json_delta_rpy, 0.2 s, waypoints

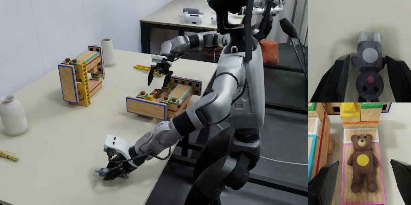R 304 -40 93, 4 77 -64, 100 -7 -3, 58. L 281 429 30, 72 22 -65, 31 -95 3, 41. Camera -87 1000 638, 31 -81 -49, -93 -36 0

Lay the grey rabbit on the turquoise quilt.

{"right": {"position": {"x": -0.1, "y": -0.9, "z": 0.4}, "rotation": {"roll": 0.2, "pitch": -0.1, "yaw": -0.3}, "grip": 0.72}, "left": {"position": {"x": 0.4, "y": 1.8, "z": 2.7}, "rotation": {"roll": 0.6, "pitch": 0.5, "yaw": 0.4}, "grip": 0.00}}
